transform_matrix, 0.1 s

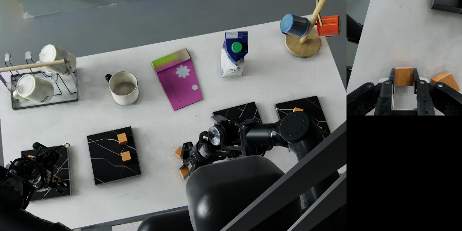R 295 1 27, -10 40 -91, 97 24 0, 29. L 335 412 39, 16 -13 -98, -62 -78 0, 29. Camera -71 105 1452, 37 -6 -93, -17 -98 0
right matrix: -0.219 0.971 -0.098 0.295 0.886 0.240 0.396 0.001 0.408 0.000 -0.913 0.027; gripper: 0.029
left matrix: 0.767 -0.622 0.160 0.335 -0.609 -0.783 -0.127 0.412 0.205 0.000 -0.979 0.039; gripper: 0.029

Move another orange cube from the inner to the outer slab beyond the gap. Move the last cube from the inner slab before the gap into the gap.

right matrix: -0.227 0.968 -0.103 0.294 0.884 0.249 0.395 0.001 0.408 -0.002 -0.913 0.024; gripper: 0.047
left matrix: 0.768 -0.620 0.161 0.336 -0.607 -0.785 -0.127 0.412 0.205 0.000 -0.979 0.037; gripper: 0.047
